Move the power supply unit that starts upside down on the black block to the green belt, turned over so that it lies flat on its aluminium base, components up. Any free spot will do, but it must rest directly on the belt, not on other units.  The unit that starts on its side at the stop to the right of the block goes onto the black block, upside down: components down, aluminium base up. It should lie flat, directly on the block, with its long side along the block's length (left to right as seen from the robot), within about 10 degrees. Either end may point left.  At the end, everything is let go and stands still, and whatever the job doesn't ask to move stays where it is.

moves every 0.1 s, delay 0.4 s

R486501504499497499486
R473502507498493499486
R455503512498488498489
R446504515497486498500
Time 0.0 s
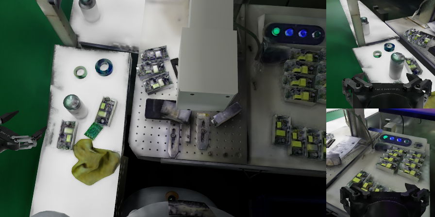C572 R632711292477557579595497530102e594680164 L403709312537560571589501454102e414681179

R438504517497484498500
R437504518497484497500
R437504517497484497500e527493512
R436503517497484497500e532494518
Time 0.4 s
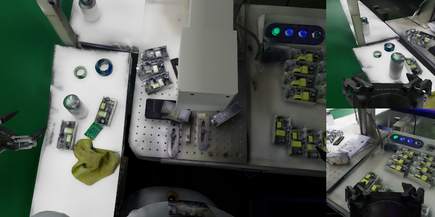C572 R617713295468560573590497543089e598679165 L403709312537560571589501454102e414681179

R436504517497484497500
R436503517497483498500
R437503517497483498500
R438503517497484497500
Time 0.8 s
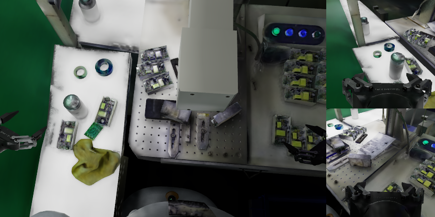C572 R592715302456565562579496561088e607678171 L403709312537560571589501454102e414681179

R437503517498484497500
R438502517498483497500e556470570
R439503517497484497500e572439589
R450511513496484493500
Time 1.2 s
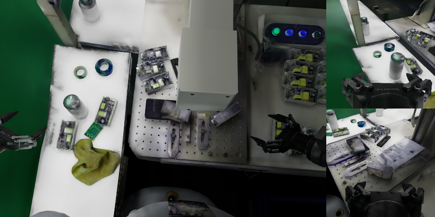C572 R570717307447569549565497576088e619677184 L403709312537560571589501454102e414681179

R451511512496485495500e526456594
R454509514497486495500e510465590
R463507514498489495500e501474574
R471504512499491496500e495483556
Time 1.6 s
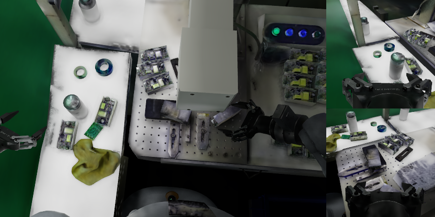C572 R542717314438572532545498589088e637666217 L403709312537560571589501454102e414681179

R486502507500495498500
R497501503
hold
hold
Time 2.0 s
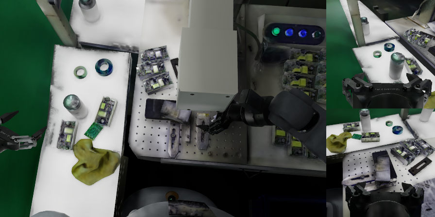C572 R526720318438576520530500595088e640656242 L403709312537560571589501454102e414681179

hold
R492513503500502500488
R483525505500504500488
R474535504498503500491
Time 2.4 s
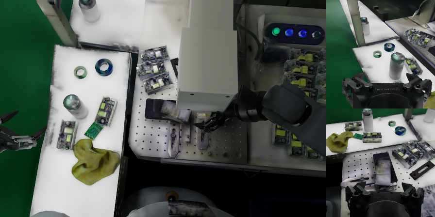C572 R525720319438576519529500596088e639655248 L403709312537560571589501454102e414681179

R471538506 Le492489494
R476532506 Le490487492
R482525505 L500502498
R492513503500501500460e496496513
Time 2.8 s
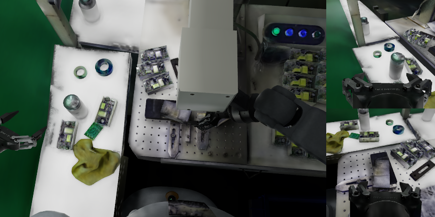C572 R520726321439576522533499595078e636659250 L403709312537560571589501454102e414681179

R497505501500501500460e502488511
R502501500500500499471
R501500500500500500486 Le492489495
R500500500500500500486 Le492489495
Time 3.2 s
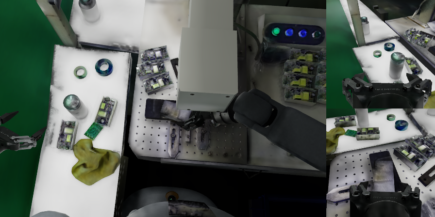C572 R512737323439576522533500594071e630666256 L403709312537560571589501454102e412679178

R500500500500500500486e503487509
R499491500501498504490e507481506 L510496500502504497476
R500482501502495508490 L520492499505508494476
R497469501502493514490 L530488499508512491483
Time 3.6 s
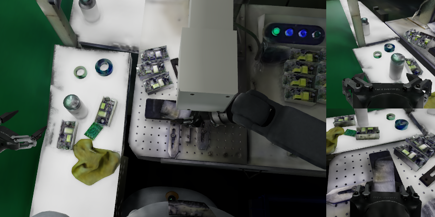C572 R511738323439576522534500594051e630662259 L403709312537560571589501454102e411677177

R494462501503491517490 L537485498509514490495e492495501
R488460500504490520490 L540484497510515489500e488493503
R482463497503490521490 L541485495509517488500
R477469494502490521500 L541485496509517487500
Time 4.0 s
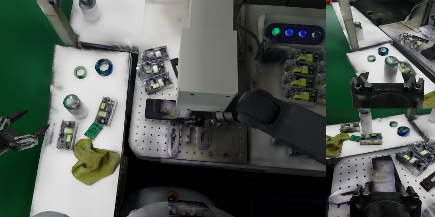C572 R510731322429568518526503596051e633658259 L412705312549552570582498443079e410677177

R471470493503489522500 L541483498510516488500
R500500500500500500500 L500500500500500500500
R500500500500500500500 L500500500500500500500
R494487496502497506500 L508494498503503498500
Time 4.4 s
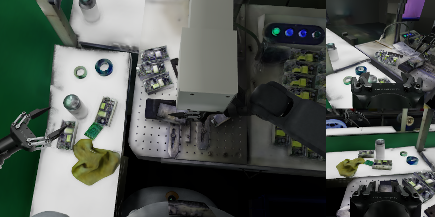C572 R502715320410542507509503600037e634657257 L430698310573532561565496424079e408677180

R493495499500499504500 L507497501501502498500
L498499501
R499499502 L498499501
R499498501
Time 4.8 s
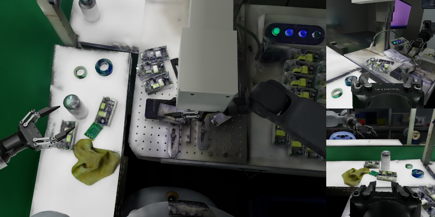C572 R499712318406535503504502600037e633658258 L435696309577527557560497420079e407679182

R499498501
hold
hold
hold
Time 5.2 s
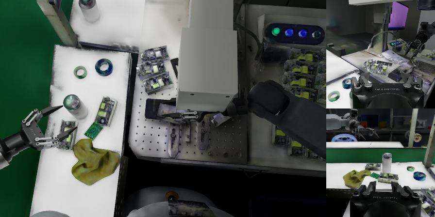C572 R499712318406535503504502600037e632659258 L435696309578527557560497420079e407679183

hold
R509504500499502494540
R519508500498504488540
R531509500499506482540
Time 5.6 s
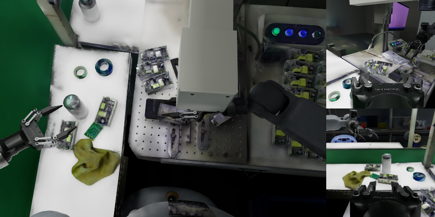C572 R499711318406534503504502600037e633658258 L434696309577527557560497420079e407679183

R537511499498507478522
R535509498498507478510
R531508498499507480500e507488494
R524506497499505485500e504492497
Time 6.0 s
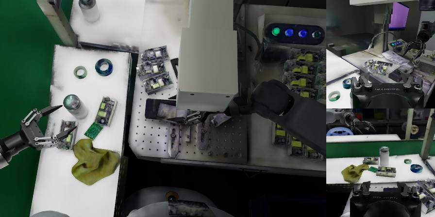C572 R505714319411546507509503600072e635655257 L434696309577527557560497420079e407679183

R518504498499504489500
R509502500500502494500
R502500499
hold
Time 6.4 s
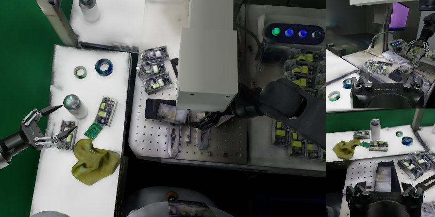C572 R519719319431571514521501598087e639649254 L434696309577527557560497420079e407679183

hold
R492512501500500500489
R482524502500501500489
R473535501499500500492 Le486483495
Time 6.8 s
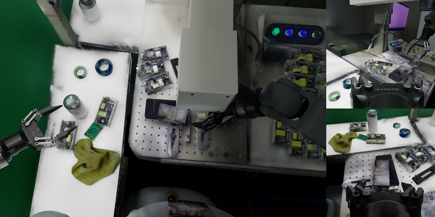C572 R522720319436575515523500597087e639648254 L434696309577527557560497420079e407679183

R471538503 Le482478494
R476531504 L501503498
R482525504e486507518
R491513503499501500460e494497513 Le486483497
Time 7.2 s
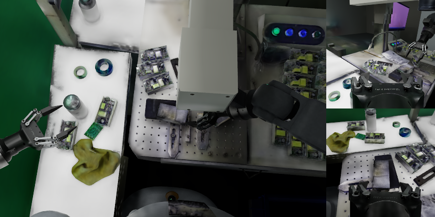C572 R516727320436575516524499597077e636652258 L434695310577526558561497421079e406678182

R498505501500500500460 Le483478496
R501501501501500500470 L501502499
R501501501500500500486
R501501501500500500486e501489507
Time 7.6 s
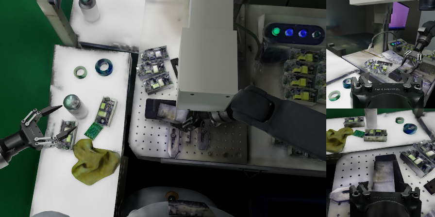C572 R509737321436575516524500597072e630657264 L434696309577527558560497420079e403674181

R501501501500500500486e501487509 Le487483498
R501492500500498503490 L505497500502502498500e486484501
R499483500500497508490 L510497498502504497500
R496468502502495514490 L513495499503505496500
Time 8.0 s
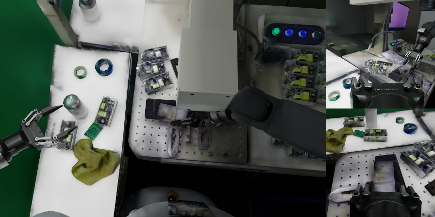C572 R508737321436575516524500597051e630655265 L434696309577527557560497420079e399670181

R493459502503493518490 L516491500504507495500
R488458501503492520490 L520490500505508494500e486495515
R483460499502491522490 L522490500506509493500e484494516
R477464496502491523490 L524491499506509492500
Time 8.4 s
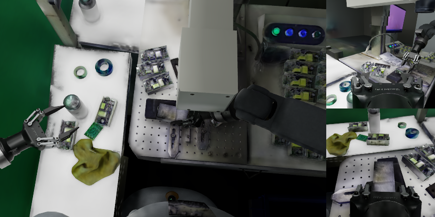C572 R507731320427568512518502598051e632653265 L438695309581522554556497417079e396667182

R473468496502491522490 L524490500506509492500
R470468494502490522490e483525508 L523489500505509493500e485497522
R470466495502491523490e479528509 L521489500505509493500e482493523
R471466496501492523490 L519492500505508494500
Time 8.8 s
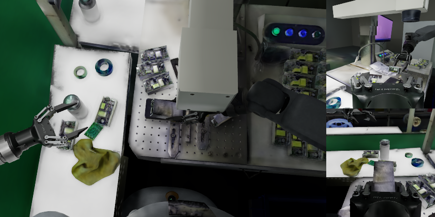C572 R502717319411545504505502600051e633653262 L446691308588512546546499411079e392667187

R471467495502491522490 L517493500504507494500
R474470497502492520490 L514493501504505495500e488493518
R477473498501493518490 L512494501503504496500e485488518
R482479500501495514490 L510496500502504497500
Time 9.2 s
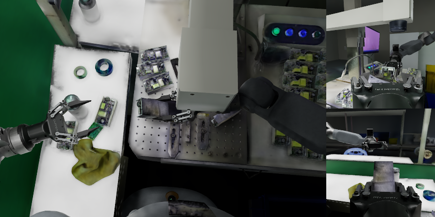C572 R490704315402515490490500600051e626662265 L455687307594499533533503406079e388668196

R486482501501496511490e479516506 L508496501502503497500
R492488502501498506490e488510502 L504497502e492493509
R496493503500501503490 Le492490505
R499495503
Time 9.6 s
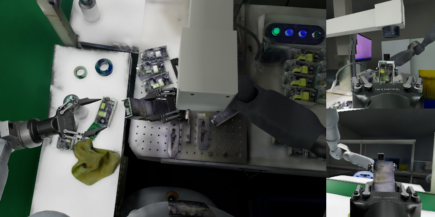C572 R480693311403488477478493597051e615672269 L462684307597491524525507403079e384668203

R499494502
R499493502
R499494502
R499496501
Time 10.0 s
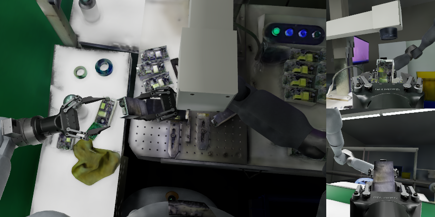C572 R478692311404483476477492597051e611675270 L463683307597490522523508403079e383667206

R500498501
hold
hold
hold
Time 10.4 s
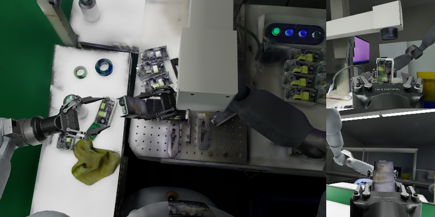C572 R478691312404483476477492597051e611675270 L463683307597490523524508403079e383667205

hold
L511499502
L521498505
L530495505
L533494506e498502513
L529494504e498501512
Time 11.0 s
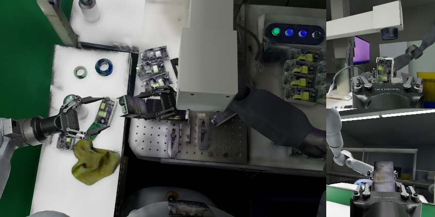C572 R478690312404482476477492597051e611675270 L464683308597490523524507403079e383667206

L523495502
L513496500500501500460
L505497499500501499460
Re498505497 L502498500500500500468
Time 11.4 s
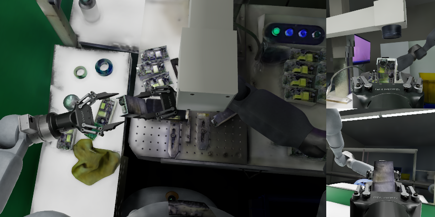C572 R478690312404482476478492597051e611675270 L474683311597490524525507403079e382668209

Re497506496 L501498501501500500485
R499500499500500500520 L501498500501500500485
R499500499500500500520 L500498500500500500485
R499500499500500500516
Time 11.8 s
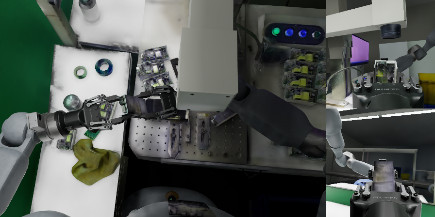C572 R478690312404482476478492597051e611675270 L479682311597490523524507403052e382668211

R500501500500500500505
R515503503 L486501497
R531506506 L472503495
R550513513501500495500 L456508499501501507490
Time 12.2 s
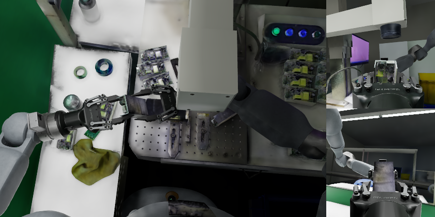C572 R478690312404482476478492597069e611676269 L479682311597490523524507403052e382668210

R560517515502499492500e519490489 L447509503502501513490
R566519518505497485500e522482493 L449507511503502519490
R566523518507496479500 L455508514502503523490e476454517
R567520519508496477500 L458505516503503525490e479453519
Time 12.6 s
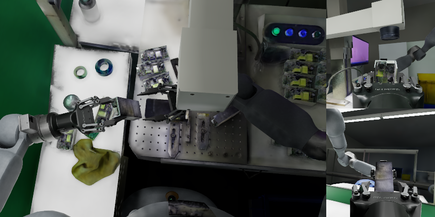C572 R488692313405484474475492597069e615673268 L469683309597492521522508403052e380663210

R566521517508495476500 L458507515503503526490
R566524514508495475500 L458506515503504525490
R565522515508495476500 L459504516503503524490
R567522514507494476500 L458505516503503525490
